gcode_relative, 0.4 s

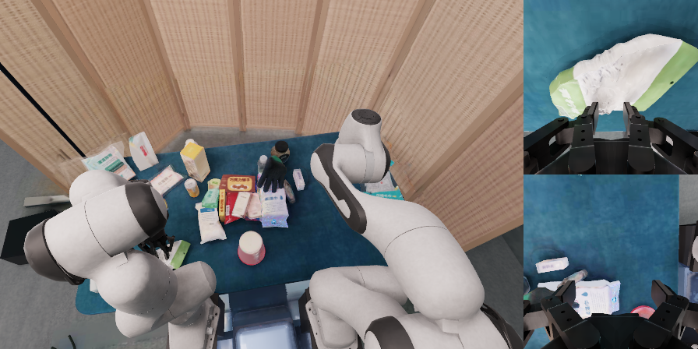R 335 -251 322, 1 2 -100, -100 0 -1, 85. L 195 385 63, -49 -5 -87, 10 -100 0, 30. Camera -126 16 1117, 54 -3 -84, -5 -100 0

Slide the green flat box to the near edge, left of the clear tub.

T2 G91 G1 X-18.0 Y-27.2 Z0.4 A0.0 B0.0 C0.0 S29.6
